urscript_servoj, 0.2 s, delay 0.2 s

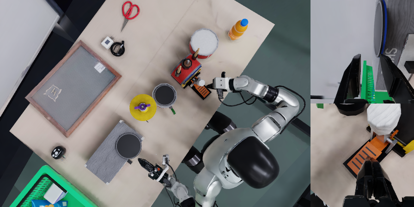R joints 8 -57 6 -29 36 35 29, 241 -153 54, 51 57 -65, 75 -66 1, 0. L joints 49 45 -4 -31 47 24 33, 196 290 112, 97 23 2, 2 1 -100, 28. Camera 257 149 1194, 7 -6 -100, -66 -75 0
servoj([0.1390, -1.0002, 0.0989, -0.5046, 0.6290, 0.6122, 0.5094]) # right
rq_move(255) # right
servoj([0.8548, 0.7770, -0.0762, -0.5492, 0.8131, 0.4210, 0.5841]) # left
rq_move(169) # left

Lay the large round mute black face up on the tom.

servoj([0.8546, 0.7585, -0.1369, -0.5022, 0.8557, 0.3950, 0.6321]) # left
rq_move(168) # left
